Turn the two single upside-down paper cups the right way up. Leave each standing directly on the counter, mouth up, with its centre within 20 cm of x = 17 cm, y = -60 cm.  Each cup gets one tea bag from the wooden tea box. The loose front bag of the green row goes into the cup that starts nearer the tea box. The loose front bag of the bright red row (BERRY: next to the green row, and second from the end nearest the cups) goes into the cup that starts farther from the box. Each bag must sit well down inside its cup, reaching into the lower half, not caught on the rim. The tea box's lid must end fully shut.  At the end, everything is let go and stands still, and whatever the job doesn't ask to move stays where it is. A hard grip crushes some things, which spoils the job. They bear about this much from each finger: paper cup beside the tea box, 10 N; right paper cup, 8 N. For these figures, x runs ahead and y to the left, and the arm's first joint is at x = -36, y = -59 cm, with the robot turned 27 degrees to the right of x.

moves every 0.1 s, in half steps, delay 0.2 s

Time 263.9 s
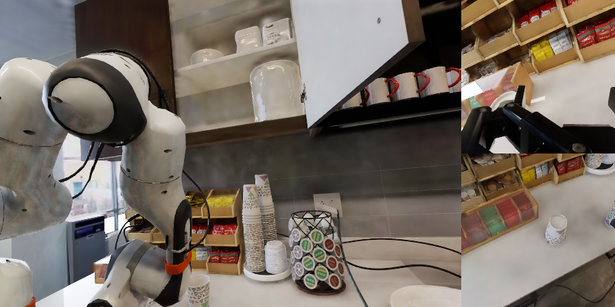C495 R435578453507514599589545487088e455465337

R428536543498492470500
R440536538497494474500
R439544542497492472500
R443546543497494472500
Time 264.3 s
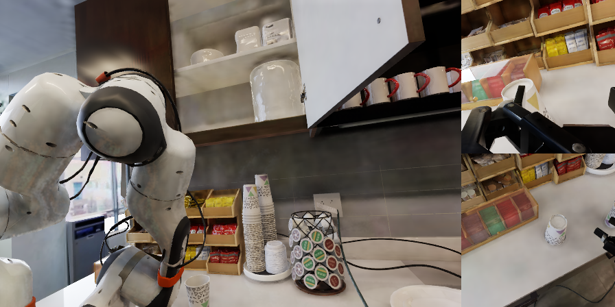C495 R424581458504512599595529492088e460472343

R445548541497494472500
R461538531496496482500
R468536527497498487500
R475532522497498489500
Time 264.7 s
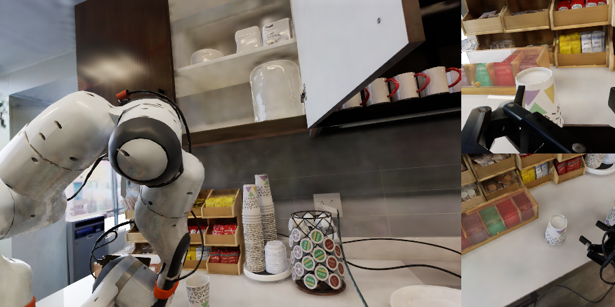C495 R416586463501511599599515497088e464481351

R478530519497498489500
R479528517496498491500
R481526518496500493500
R481524516496500493500
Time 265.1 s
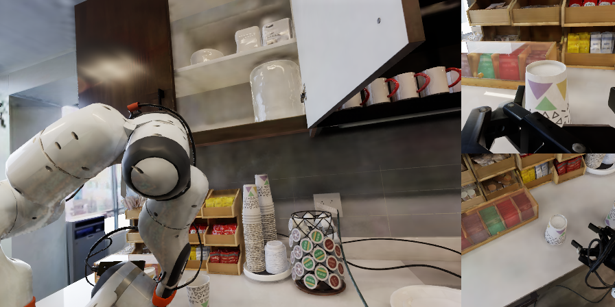C495 R412589466500510599600507500088e467487355

R482522514495500495500
R482520512495500495500
R484520512495500495500
R489516510
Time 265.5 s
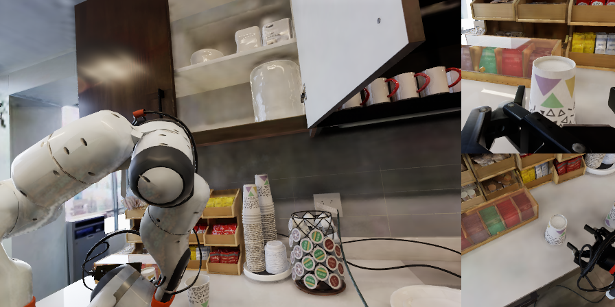C495 R409591467499510599600502501088e467490358

R492514508
R495510505
R497510503
R498508501
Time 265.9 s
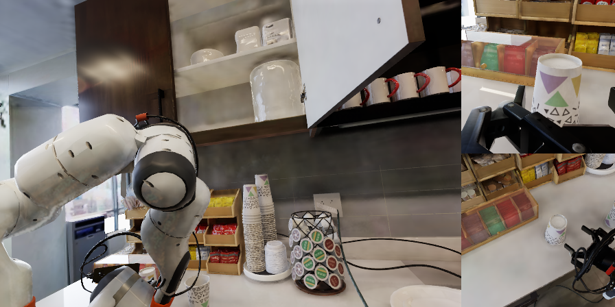C495 R408593469499510599600499502088e468492360

R498508501
R497508503
R497506503
R497506503
R495506503
R495506503
R495506503
R495506503
R495506503
R495504503
R496502501
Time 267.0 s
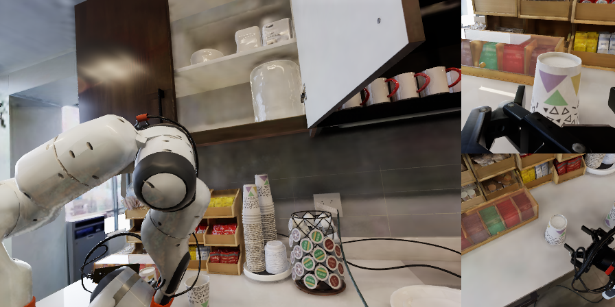C495 R408593469499511599600499501088e468492361

hold
R503500497
R505500497
R505500497
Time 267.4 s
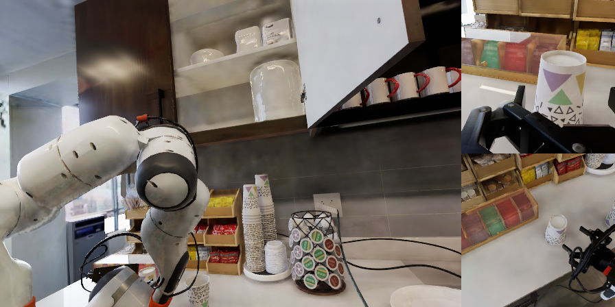C495 R407594469499512599600500501088e467492362

R505498497
R505498497
R505500526506500500485
R505500557510500501485
R502502561510498501487
R496504576512498503500
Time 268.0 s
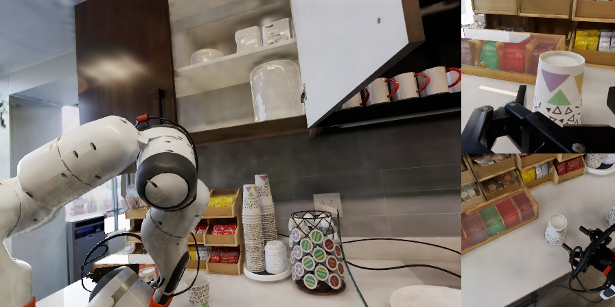C495 R408594470500511599600499500080e467493363

R496504584514498504500
R497506580509500505500
R499508572507500506500
R500518554502500507500
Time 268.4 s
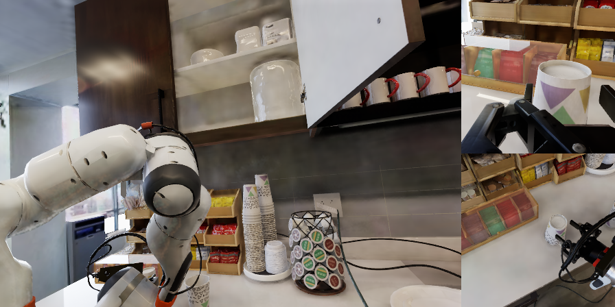C495 R408594480499505600600497501073e467497369

R500526537500500506500
R503536521500500506500
R503538511500500506500
R503534505498500506500
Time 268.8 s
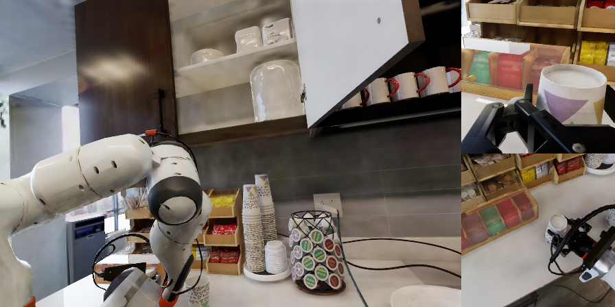C495 R407596487499503600600497501073e467501374

R501528502
R499524502
R499516502
R498516501
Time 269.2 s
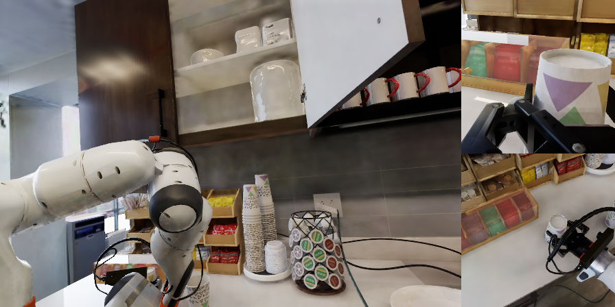C495 R408600488501504600600498500073e467505375

R497516503503496503500
R498518501503496503500
R496520501503496503500
R496516501503496505500
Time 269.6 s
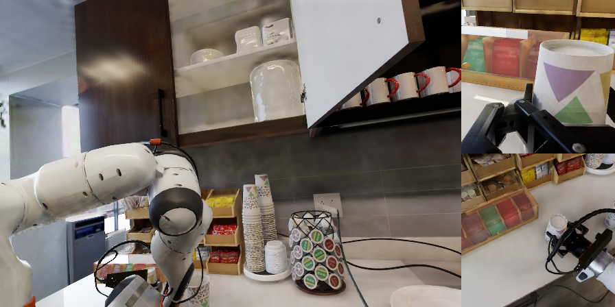C495 R408603488501505600600498499073e467507376

R496512501503496505500
R496512499503496505500
R496512499503496505500
R496512499501496504500
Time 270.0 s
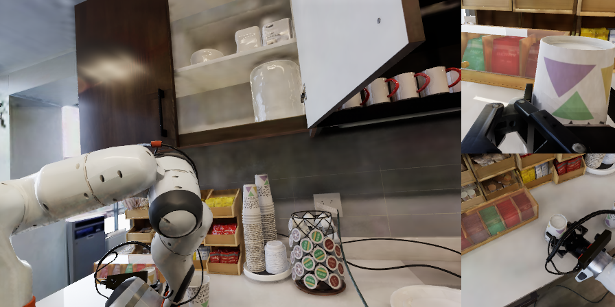C495 R408603488501504600600498499073e467508376

R496512499501496504500
R496512499501496504500
R496512499501496504500
R496512499501496504500
R496512499501496504500
R496510499
R496510499
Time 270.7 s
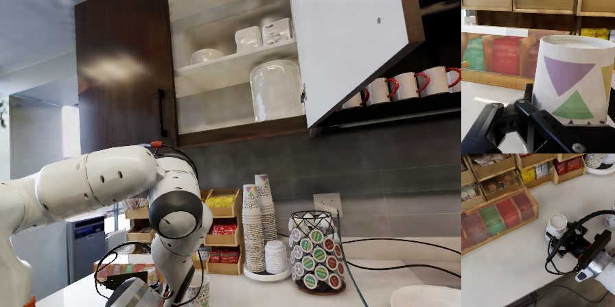C495 R408603488501504600600498499073e467508376

R496510499
R496510499
R497510497
R497510497
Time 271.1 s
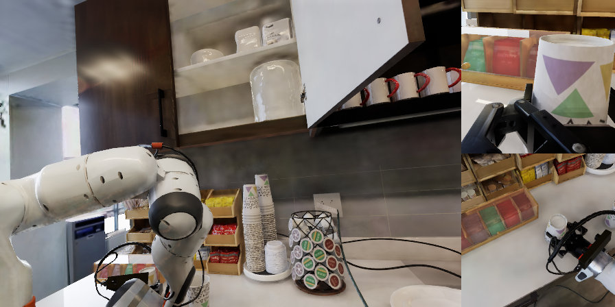C495 R408604488500503600600499500073e467509376

R497508497
R497508497
R497508497
R497508497
R497508497
R497508497
R497508497
R497508497
R497506497
R497506497
R497510497
R497514497
R497514497
R497514497
R497514497
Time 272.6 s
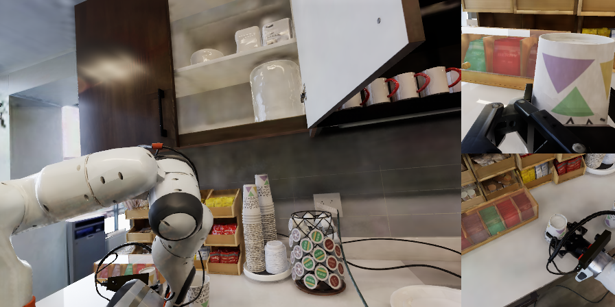C495 R408604488500503600600500500073e467509376

R497514497
R497514497
R497514497
R497514497
R497514497
R497514497
R497514497
R497512497
R497512497
R497512497
R497488497
R497464495
R510450472498496501500
R524436449498492501500
R534430441498492499500
R550430422501490498500
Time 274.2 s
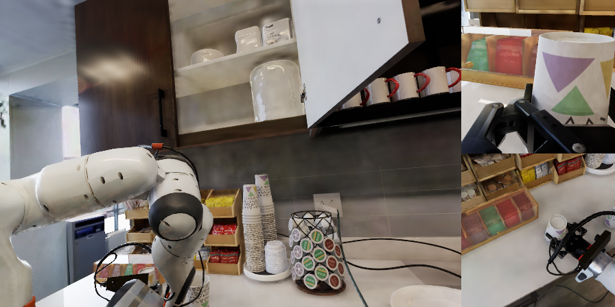C495 R407604488498503600600501502073e467508375

R553436409501488498500
R551442404501488498500
R540448420501490498500
R531450430501492498500
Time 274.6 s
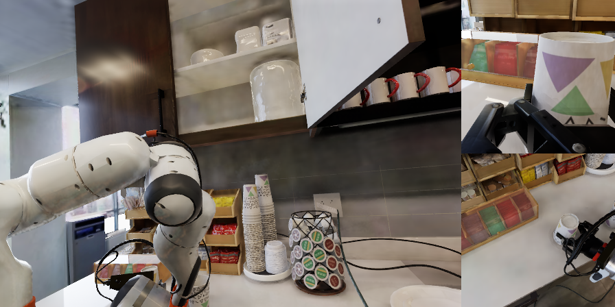C495 R414600479494504600600501506073e468500369

R522452440501492498500
R516454446501492498500
R515456452501492498500
R514456456502494499500
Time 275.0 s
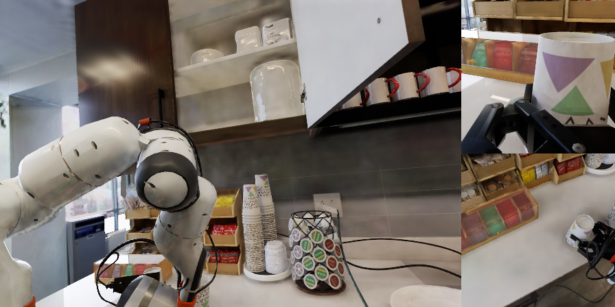C495 R419598470490504599600501510073e468493362

R510458461502494499500
R509460465
R508460469
R508460469
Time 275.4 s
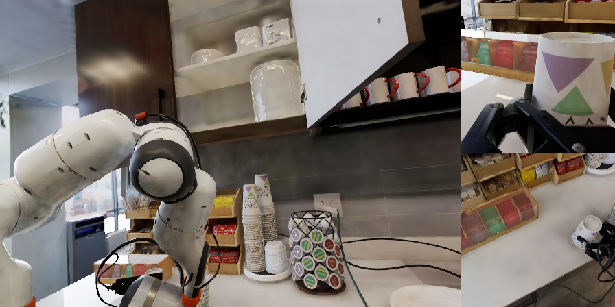C495 R422598465487504599599501513073e467488360

R508460469502498499500
R505460474
R504460478
R500462484
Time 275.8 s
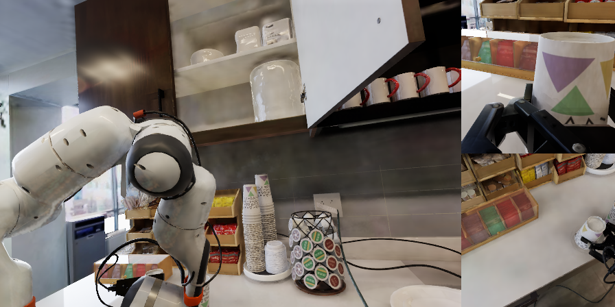C495 R423597463486505599599501514073e467487359

R500462485
R499464487
R499464487
R499464487
R499464487
R499464487
R501466490
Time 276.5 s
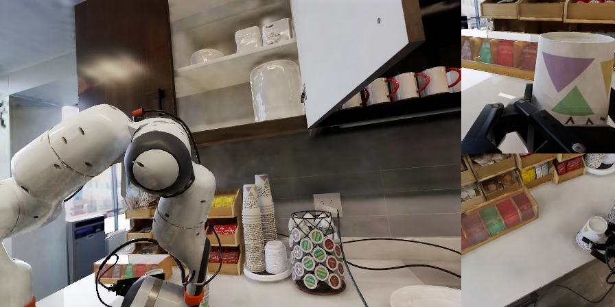C495 R423597462485505599599501515073e466486358

R502470494
R501478498
R499488502
R499496504
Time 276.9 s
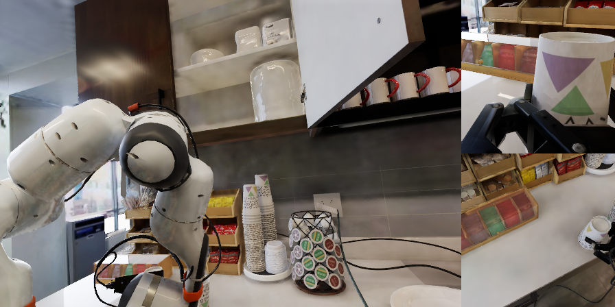C495 R423594460485504599599500515073e465483356

R500500506
R500502506
R500502506
R500504506
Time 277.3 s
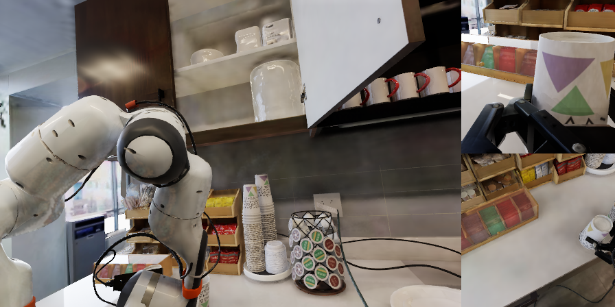C495 R423592460485504599599500515073e465481355

R500504506
R501504504
R501504504
R501504504
R501504504
R501504504494502546500
R501504504487502588500
R501506504488502584500
R501508502485504602500
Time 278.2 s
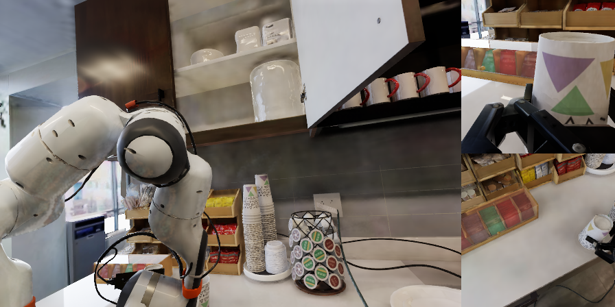C495 R423592460485504599598511514073e465481355

R502512501482504615500
R499512502483502595500
R498512501482504605500
R498514501481504617500
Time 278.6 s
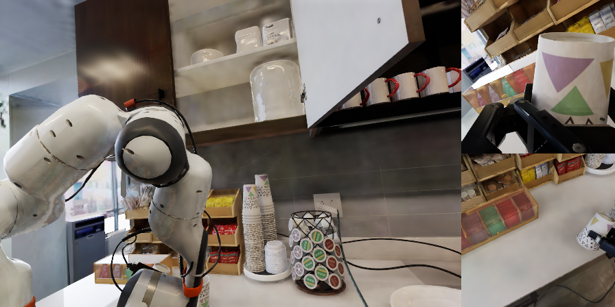C495 R423591460485503599580559510073e465481354

R495514503485504595500e506520485
R496514501482504607500e507522483
R495514503481504617500
R497514503485502595500
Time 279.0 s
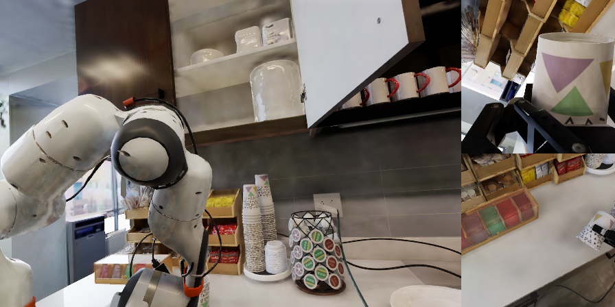C495 R424591460485503599539592503073e465482352

R497512503482502607500
R499514504481504617500
R499514504484504597500
R501514504482504607500
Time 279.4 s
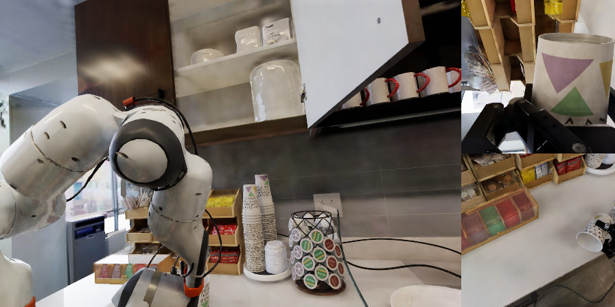C495 R423591460485503599485599495073e465482351

R501516504481504617500
R500514506485504595500
R500514506482504605500
R502516507480504621500
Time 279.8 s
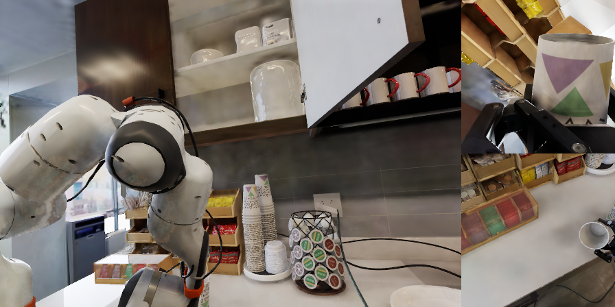C495 R423591460485503599435575488073e465483348

R502524509487502610500
R502534509495502590500
R503548511499502566500
R502558509501502550500
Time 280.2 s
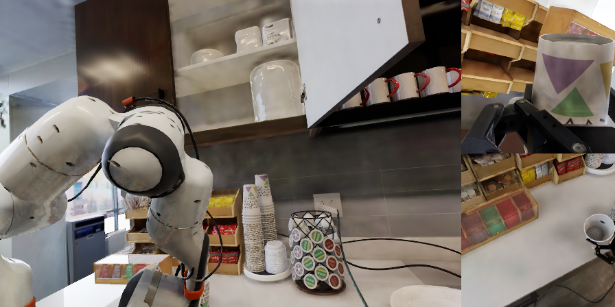C495 R423590460484502599405528484073e466485346

R502554509503504534500
R502550509503504519500
R502544509504504509500
R502540507
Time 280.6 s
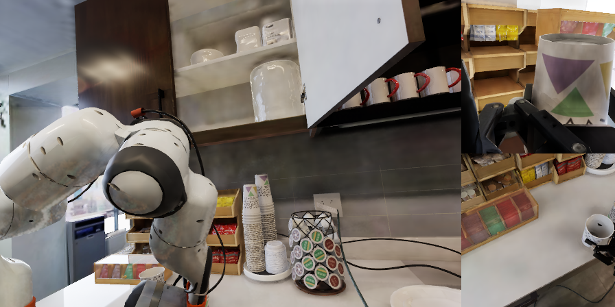C495 R423595460484499599401503484073e467493345

R502538507
R501538504
R500538506
R498534506
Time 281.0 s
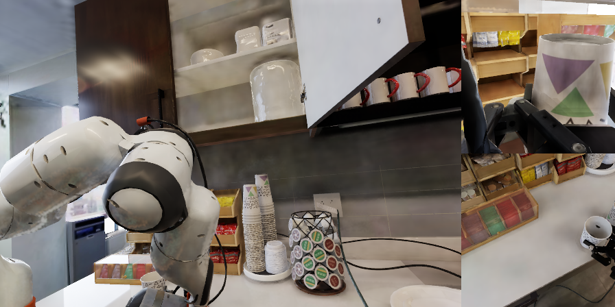C495 R423598460485498599401500485073e468498344

R497528505
R495524505
R495522505
R495520505
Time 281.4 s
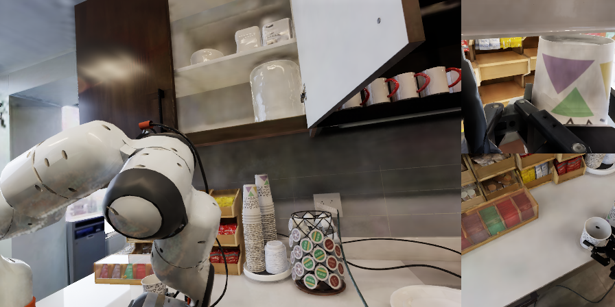C495 R424600460486498599401499486073e468500344

R495520505
R495520505
R495520505
R495520505
R495518505
R495514505
R495508503
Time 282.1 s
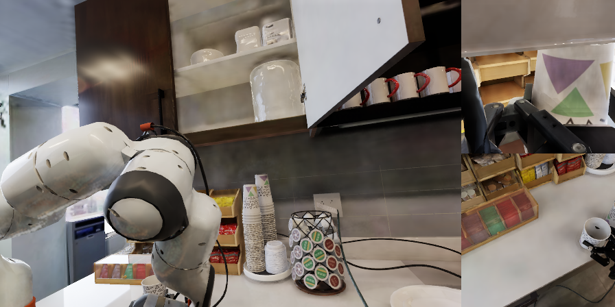C495 R424601460485498599401499485073e468501345

R498504501
hold
hold
hold
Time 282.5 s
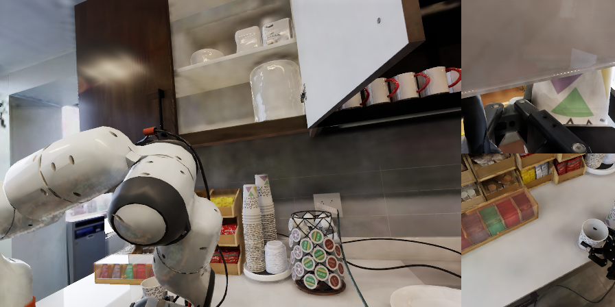C495 R423603461485497599401499485073e469503346

hold
hold
hold
hold
hold
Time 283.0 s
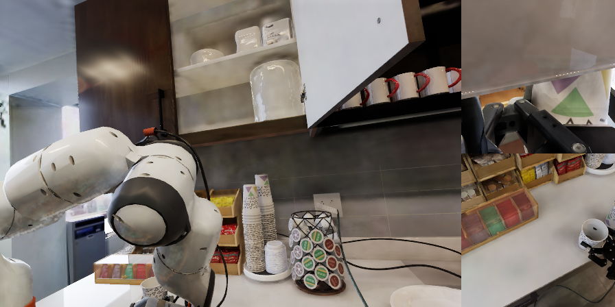C495 R423603461485497599401500485073e469503346

hold
R501498496498500501515
R501498496498500501515
R501498496498500501513
hold
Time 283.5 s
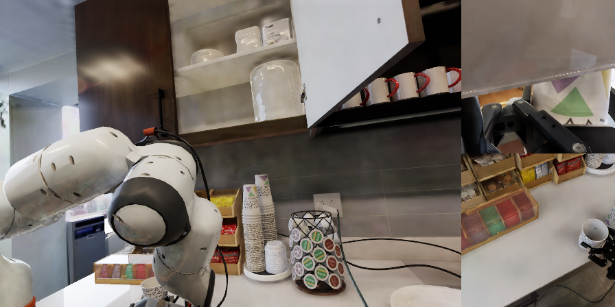C495 R423603461485497599401500485080e469503346

R502496501
R502496501
R502496501
R502496501
R502496501
R502496501
R502496501
R503492490496500501500
R503488482494500500500
R507474467488500499500
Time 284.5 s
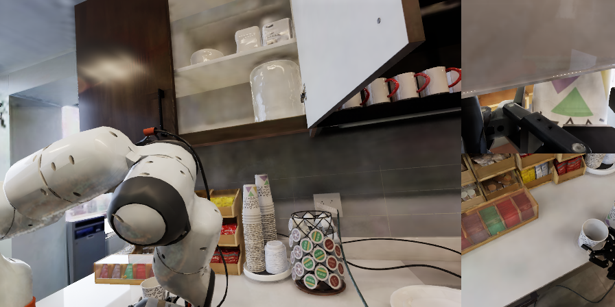C495 R423603461485497599401501485088e469502346

R508460455484500500500
R511436445478500498500
R510418440474500497500
R507390452472498497500
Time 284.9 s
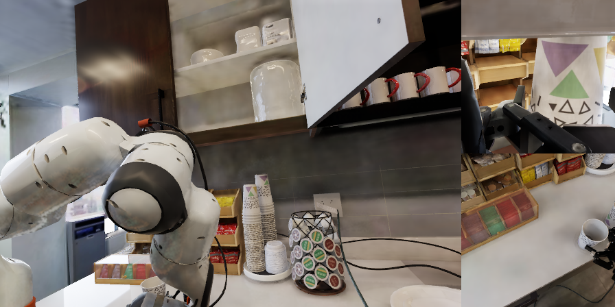C495 R423601457485502599401501485088e467495344

R501370465474496495500
R493366502473492484500e384278525
R485372531471488476500e365288549
R479402554475484470500
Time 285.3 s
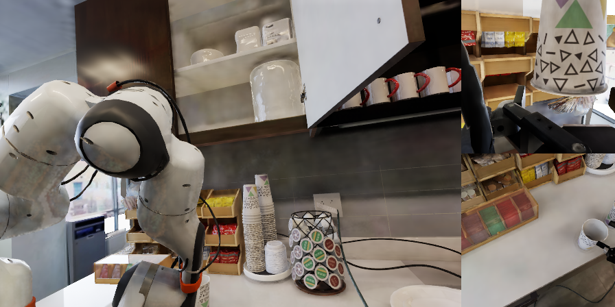C495 R425586453487512598401500487088e460474341

R478428567478484467500
R486450575482484466500
R497468559490490477500e470468527
R500468570492490475500e491490518
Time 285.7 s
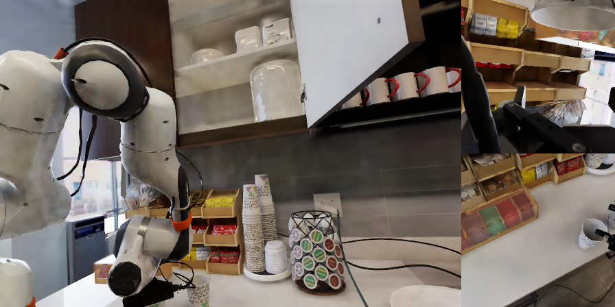C495 R422572460483525595403512480088e446452346

R508462585495492474500
R513452597497492472500
R512456588500494477500e517516513
R508458585499494479500e520518518
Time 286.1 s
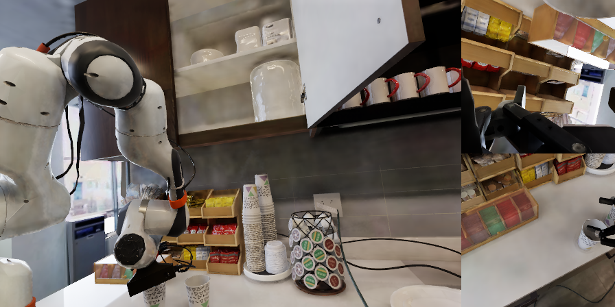C495 R419569467481535592406521472088e440446352

R508462579501494482500
R509462575502496484500
R510464571504496486500
R510466565505498489500e521518516
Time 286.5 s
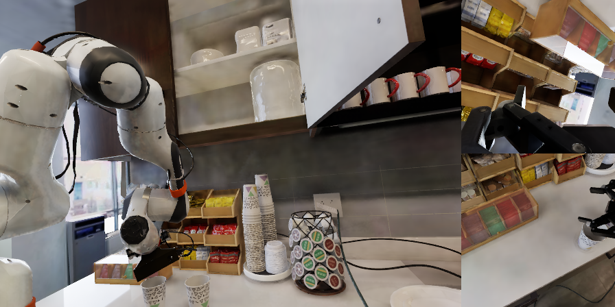C495 R418566475481541589410530467088e440445356

R511468559505498491500e520518511
R514468556505498491500
R512468555504498493500
R512468555504500493500
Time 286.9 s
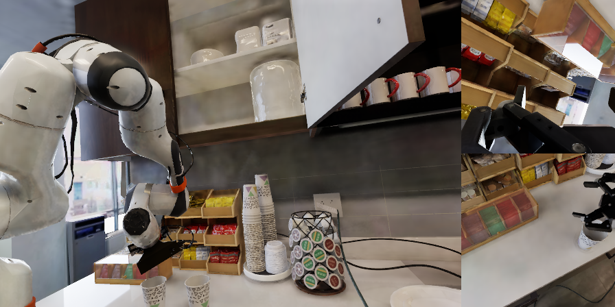C495 R417564479481543588413534465088e440445358

R510468555504500493500
R512472547505500495500e514512510
R514474541505500495500e515512506
R515476535505502497500
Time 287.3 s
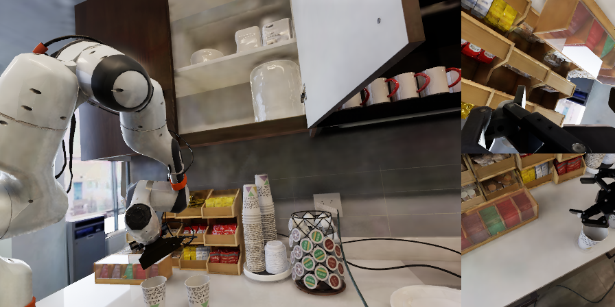C495 R417563482481544588414536463088e440445360

R515476535507502498500
R513476535506502500500
R513476535506502500500
R513476535506502500500
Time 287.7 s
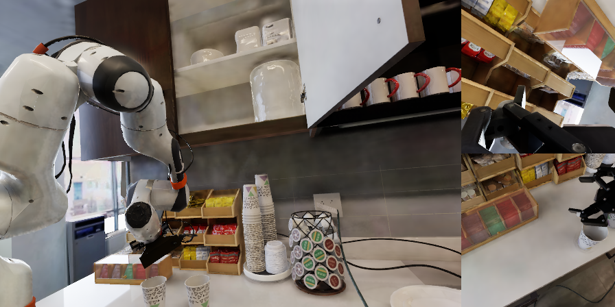C495 R417563483481545587415537462088e439445361

R513476535506502500500
R513476535506502500500
R513476535506502500500
R511480530506502500500
R507486520
R502494509
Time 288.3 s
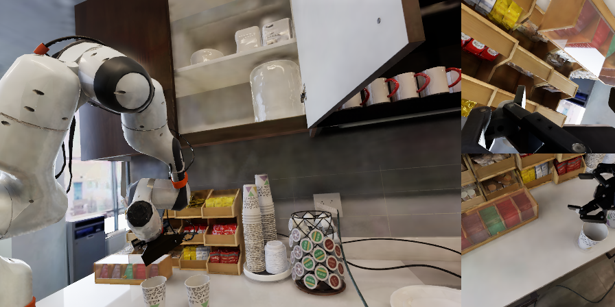C495 R418561485482544588415538464088e440446361

hold
hold
hold
hold
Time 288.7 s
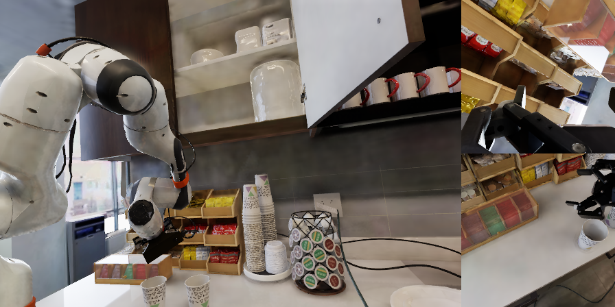C495 R418560487482543589415539464088e441446361

Re504504499
R500500500500498500500e504504499
R498502501501496498500e504504501
R495502503503492495500e503504505
R491504504504488493500e502502507
R486504505505482489500e501504511
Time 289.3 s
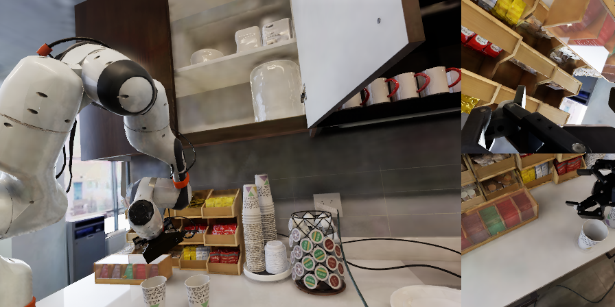C495 R418560487482543589415539464088e441447361

R484506506506478487500e502504515
R480510507506476485500e502504517
R477512508507474483500e503504521
R473514507507470481500e502504523
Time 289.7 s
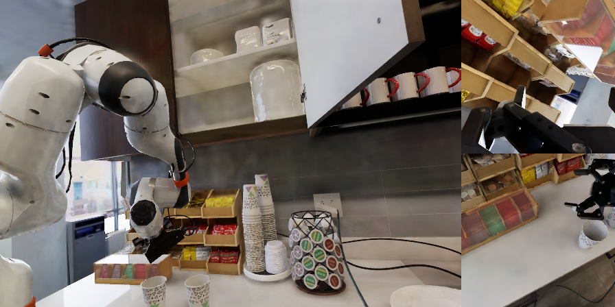C495 R416560488478542588420544459088e441447362

R471514509508468479500e502506523
R469514508510464478500e502506525
R467514508511462476500e501506527
R463516507511460476500e501506527
